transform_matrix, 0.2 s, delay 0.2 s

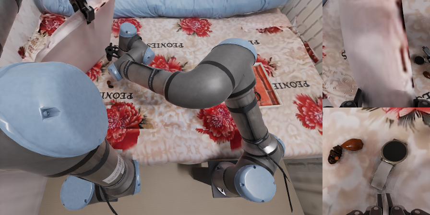R 622 254 43, 0 31 -95, 100 1 0, 9. L 674 356 364, 26 30 -92, -59 -70 -40, 63. Camera 64 34 739, 40 -3 -91, -3 -100 2
right matrix: -0.005 1.000 -0.002 0.622 0.951 0.005 0.309 0.254 0.309 0.000 -0.951 0.043; gripper: 0.009
left matrix: 0.763 -0.594 0.255 0.674 -0.647 -0.700 0.302 0.356 -0.001 -0.396 -0.918 0.364; gripper: 0.063

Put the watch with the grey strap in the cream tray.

right matrix: 0.307 0.941 0.145 0.626 0.858 -0.340 0.384 0.289 0.411 0.007 -0.912 0.078; gripper: 0.059
left matrix: 0.762 -0.597 0.251 0.674 -0.648 -0.701 0.298 0.355 -0.002 -0.390 -0.921 0.361; gripper: 0.023
